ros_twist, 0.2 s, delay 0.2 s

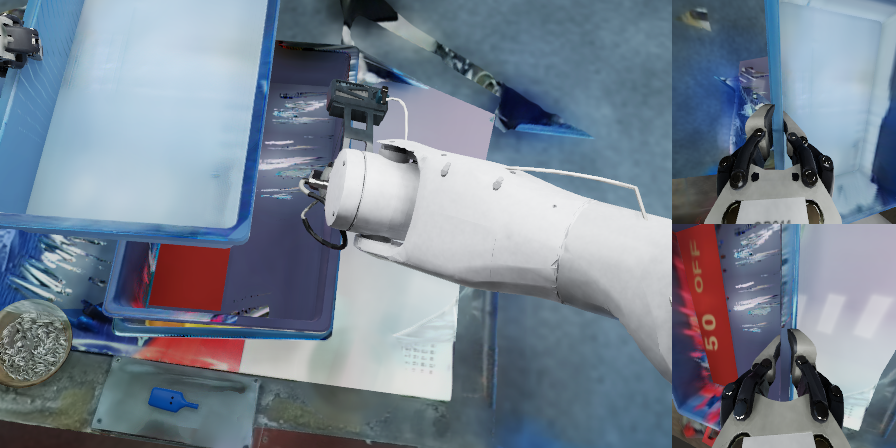R 568 23 102, 50 17 -85, -10 -97 -24, 5. L 627 343 307, 50 -21 -84, -9 -98 19, 5. Camera 178 32 891, 39 -1 -92, -2 -100 0

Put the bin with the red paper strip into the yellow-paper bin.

right_twist: {linear: {x: 0.005, y: 0.001, z: 0.003}, angular: {x: 0.01, y: -0.02, z: 0.00}}
right_gripper: {position: 0.027}
left_twist: {linear: {x: 0.000, y: 0.000, z: 0.000}, angular: {x: 0.00, y: 0.00, z: 0.00}}
left_gripper: {position: 0.000}
